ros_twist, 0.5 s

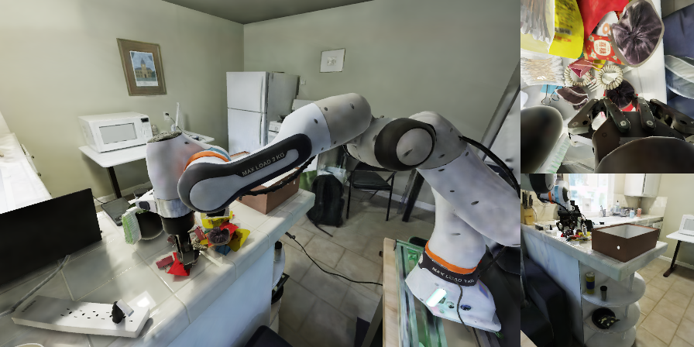R 640 420 18, 0 1 -100, -89 47 0, 46. Camera 262 676 471, 45 -79 -42, -86 -51 2

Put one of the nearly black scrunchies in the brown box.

twist: {linear: {x: -0.003, y: 0.020, z: 0.124}, angular: {x: 0.01, y: -0.02, z: -0.01}}
gripper: {position: 0.006}
